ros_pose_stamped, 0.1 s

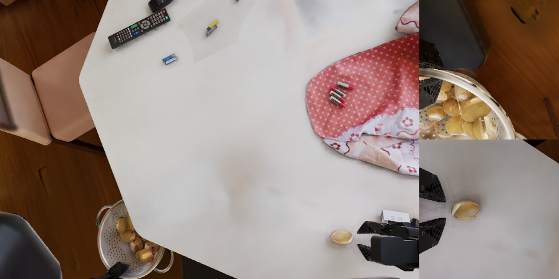R 48 -353 26, 7 50 -86, 99 -15 0, 25. L 2 324 -78, 38 -23 -90, 85 -29 43, 12. Camera 130 -228 915, 23 24 -94, -9 -96 -26
right_pose: {position: {x: 0.0483, y: -0.3527, z: 0.0265}, orientation: {x: -0.731, y: -0.630, z: -0.198, w: 0.172}}
right_gripper: {position: 0.0249}
left_pose: {position: {x: 0.0019, y: 0.3243, z: -0.0777}, orientation: {x: 0.798, y: 0.558, z: 0.090, w: 0.210}}
left_gripper: {position: 0.0119}

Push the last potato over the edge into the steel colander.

right_pose: {position: {x: 0.0560, y: -0.3203, z: 0.0210}, orientation: {x: -0.725, y: -0.627, z: -0.219, w: 0.185}}
right_gripper: {position: 0.0248}
left_pose: {position: {x: 0.0019, y: 0.3244, z: -0.0776}, orientation: {x: 0.798, y: 0.558, z: 0.090, w: 0.210}}
left_gripper: {position: 0.0000}
